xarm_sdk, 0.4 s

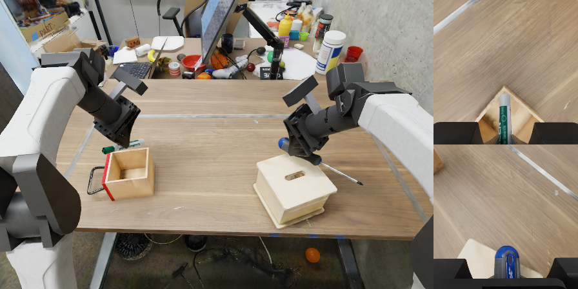R 445 -174 159, 43 47 -77, 74 -67 1, 30. L 461 277 162, 33 -27 -90, -64 -77 0, 14. Camera 15 16 631, 69 2 -73, 2 -100 -1
right.set_servo_cartesian([444.7, -174.2, 159.5, 179.4, -40.0, 48.5])
right.set_gripper_position(347)
left.set_servo_cartesian([461.4, 276.7, 161.8, -179.7, -25.2, -40.1])
left.set_gripper_position(158)

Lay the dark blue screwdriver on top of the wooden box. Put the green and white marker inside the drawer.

right.set_servo_cartesian([429.2, -167.8, 177.4, 178.2, -43.1, 40.0])
right.set_gripper_position(0)
left.set_servo_cartesian([437.0, 286.3, 174.5, -179.9, -21.6, -36.6])
left.set_gripper_position(0)
